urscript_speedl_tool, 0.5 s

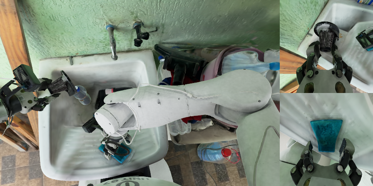R -30 716 -2, -3 92 -40, 61 33 72, 93. L -248 588 187, 60 58 56, 61 12 -78, 36. Camera 984, 8 95 30, 100 -8 0

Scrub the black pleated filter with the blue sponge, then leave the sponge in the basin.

speedl(in_tool([-0.003, 0.000, 0.019, 0.00, 0.00, 0.00]), a=5) # right
rq_move(60) # right
speedl(in_tool([0.000, 0.000, 0.000, 0.00, 0.00, 0.00]), a=5) # left
rq_move(255) # left
